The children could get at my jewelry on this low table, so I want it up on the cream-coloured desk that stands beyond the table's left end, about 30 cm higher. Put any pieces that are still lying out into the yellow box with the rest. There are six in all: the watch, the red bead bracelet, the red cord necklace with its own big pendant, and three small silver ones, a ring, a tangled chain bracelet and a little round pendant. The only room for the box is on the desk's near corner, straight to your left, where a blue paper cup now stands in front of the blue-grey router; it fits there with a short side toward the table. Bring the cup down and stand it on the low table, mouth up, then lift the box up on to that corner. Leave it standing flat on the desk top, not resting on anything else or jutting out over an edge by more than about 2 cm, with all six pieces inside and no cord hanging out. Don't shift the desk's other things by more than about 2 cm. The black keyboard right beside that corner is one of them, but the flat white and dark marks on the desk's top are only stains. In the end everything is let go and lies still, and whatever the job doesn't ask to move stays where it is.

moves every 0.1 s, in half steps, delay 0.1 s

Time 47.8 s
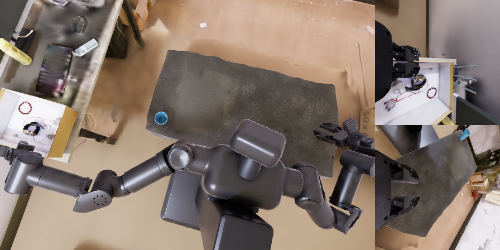C581 R678788291466582545581501559034e656741190 L314746264434573518526500596004e428702228

L498506494
L499502496
hold
L499500496
L499500496
hold
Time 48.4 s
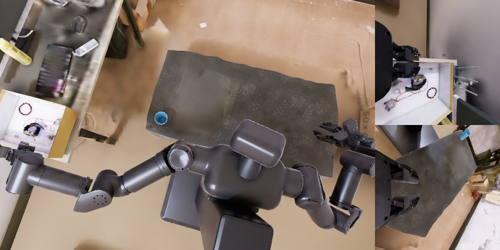C581 R678788291466582545581501559034e656741190 L313748263434573518526500597004e428703228

hold
L499504498
L500508500
L502512499
L502510499
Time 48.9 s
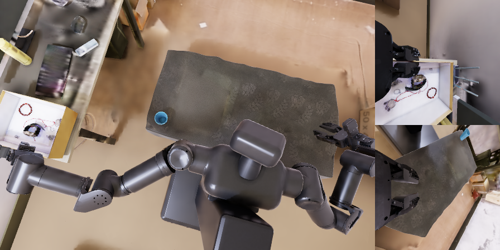C581 R678788291466582545581501559034e656741190 L313749263434573517525500597004e428703228

L500510500
L501510502
L501512502
L500510500
